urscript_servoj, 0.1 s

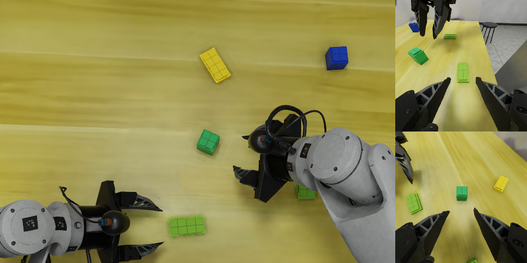R joints -100 -56 76 -125 -22 50 67, 306 -73 68, 23 52 -83, 91 -41 0, 58. L joints 128 -59 -91 -124 11 9 -69, 184 71 48, 7 -77 -64, -100 -10 0, 58. Camera 115 3 1078, 22 0 -98, 0 -100 0
servoj([-1.7432, -0.9791, 1.3224, -2.1878, -0.3773, 0.8715, 1.1625]) # right
rq_move(74) # right
servoj([2.2256, -1.0282, -1.5900, -2.1668, 0.2002, 0.1513, -1.2013]) # left
rq_move(75) # left

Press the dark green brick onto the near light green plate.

servoj([-1.6562, -1.0369, 1.2291, -2.1520, -0.4188, 0.9333, 1.1472]) # right
